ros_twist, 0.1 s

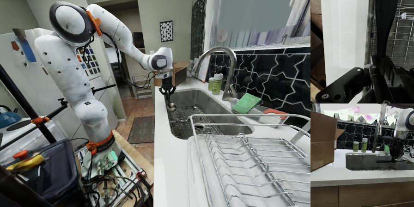R 501 -83 317, 0 3 -100, 73 -68 -2, 16. Camera -50 -553 627, 59 68 -43, 70 -70 -13

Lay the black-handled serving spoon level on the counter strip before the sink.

twist: {linear: {x: -0.034, y: 0.137, z: -0.091}, angular: {x: 0.00, y: 0.00, z: -0.06}}
gripper: {position: 0.000}
